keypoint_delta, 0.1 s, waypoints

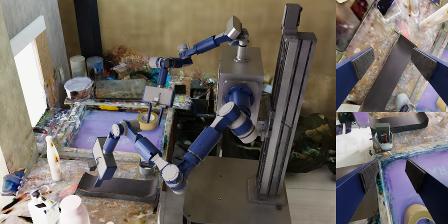R -73 1084 1499, -20 75 -63, -94 2 33, 50. L -307 1100 1124, -40 91 12, -36 -27 89, 73. Camera 1367, 0 56 83, 100 0 0

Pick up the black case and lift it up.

R500477521508512512496511516 L477511493491497502485495490
